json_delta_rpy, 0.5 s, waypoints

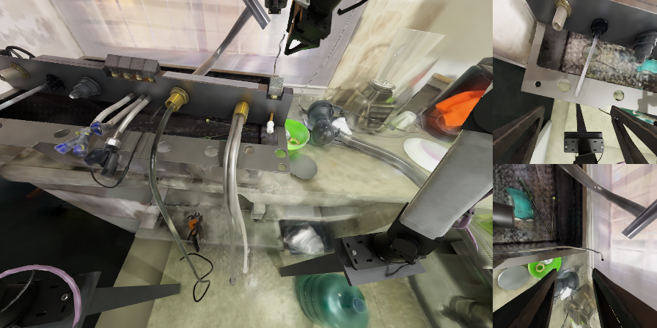R 417 -182 359, 60 20 -77, 80 -19 57, 49. L 271 442 314, 45 -1 -89, 1 -100 2, 90. Camera -17 -15 463, 59 -13 -80, -13 -99 6

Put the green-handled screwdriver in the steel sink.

{"right": {"position": {"x": 7.0, "y": -5.1, "z": -6.2}, "rotation": {"roll": 0.1, "pitch": 0.1, "yaw": -2.0}, "grip": 0.56}, "left": {"position": {"x": -0.1, "y": 0.0, "z": 0.1}}}
